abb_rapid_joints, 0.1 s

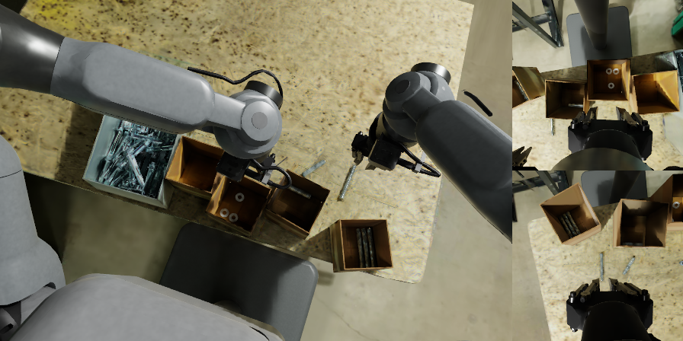R joints 78 63 -129 101 9 39 -41, 450 -205 148, -1 0 -100, 9 100 0, 21. L joints 118 71 -89 -112 -14 -16 62, 354 14 173, 1 0 -100, 11 99 0, 41. Camera 138 -72 1000, 25 9 -96, 33 -95 0
T_ROB_R: MoveAbsJ [78.0,63.0,-129.2,101.1,8.8,39.3,-41.1], vmax, fine, tool0;
T_ROB_R: g_MoveTo 21.1;
T_ROB_L: MoveAbsJ [117.7,71.2,-89.4,-112.2,-13.6,-15.8,62.5], vmax, fine, tool0;
T_ROB_L: g_MoveTo 40.8;

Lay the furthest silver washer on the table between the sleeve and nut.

T_ROB_R: g_MoveTo 21.4;
T_ROB_L: MoveAbsJ [117.8,70.8,-89.1,-113.8,-13.2,-14.8,62.0], vmax, fine, tool0;
T_ROB_L: g_MoveTo 41.6;
